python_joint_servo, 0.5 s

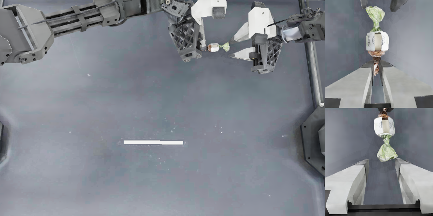R joints -62 4 51 80 32 -134, 239 -202 50, 11 67 -74, 99 -1 14, 30. L joints 30 47 -31 -29 51 41, 245 -121 50, -13 -55 -82, -99 -1 16, 6. Camera -141 -7 810, 28 -2 -96, 0 -100 2
right.servo_j([-1.090, 0.061, 0.886, 1.394, 0.553, -2.333])
right.gripper.move(0.030)
left.servo_j([0.520, 0.812, -0.536, -0.500, 0.892, 0.716])
left.gripper.move(0.006)

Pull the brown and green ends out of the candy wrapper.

right.servo_j([-1.084, 0.036, 0.884, 1.350, 0.563, -2.287])
right.gripper.move(0.029)
left.servo_j([0.508, 0.816, -0.539, -0.501, 0.889, 0.717])
left.gripper.move(0.002)
